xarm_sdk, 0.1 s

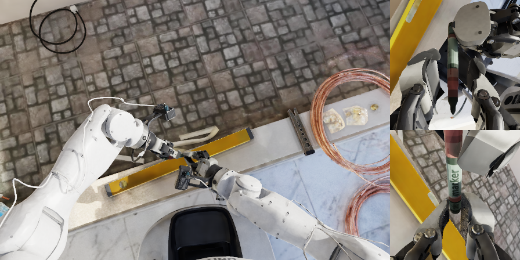R 367 24 123, 60 62 -50, 79 -35 51, 12. L 372 69 170, -25 -56 -79, -42 -67 61, 28. Camera 225 15 1099, 23 -2 -97, -11 -99 0
right.set_servo_cartesian([367.1, 24.3, 123.3, 134.4, -44.2, 101.7])
right.set_gripper_position(87)
left.set_servo_cartesian([372.1, 68.6, 170.3, 142.4, -3.7, -29.3])
left.set_gripper_position(201)

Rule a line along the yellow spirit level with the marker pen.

right.set_servo_cartesian([367.1, 24.1, 123.2, 134.5, -44.2, 101.5])
right.set_gripper_position(0)
left.set_servo_cartesian([366.4, 70.1, 165.7, 143.3, -3.3, -30.0])
left.set_gripper_position(196)
